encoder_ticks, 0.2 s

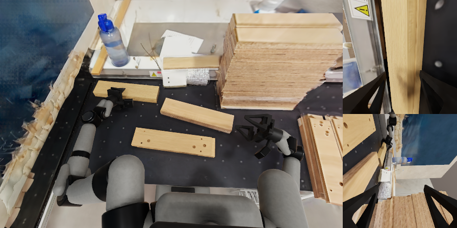R joints 25 30 33 -118 12 -82 -66, 326 -192 185, 37 93 5, -2 -5 100, 86. L joints 4 54 9 -99 -33 -20 -30, 551 367 45, 80 -27 -54, -55 5 -84, 63. Camera 43 61 738, 49 4 -87, 5 -100 -2
2336,2384,2420,700,2189,1112,1299,86,2090,2658,2145,918,1668,1821,1708,63

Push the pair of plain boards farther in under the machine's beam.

2341,2385,2420,703,2174,1118,1288,86,2048,2627,2106,970,1642,1812,1698,64
